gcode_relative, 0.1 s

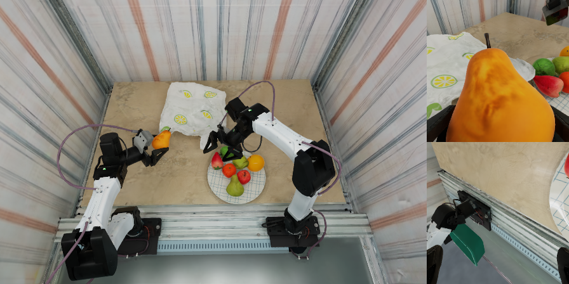R 228 -12 183, -29 65 -70, -3 -74 -67, 95. L 270 197 200, 59 -75 -31, -78 -62 2, 66. Camera -169 -7 965, 50 0 -87, -1 -100 -1

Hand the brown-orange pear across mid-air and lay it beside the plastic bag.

T1 G91 G1 X-10.7 Y-8.9 Z-7.5 A-5.5 B-1.4 C-0.1 S95.1
T2 G91 G1 X3.8 Y20.3 Z-4.1 A3.2 B2.3 C3.5 S50.3
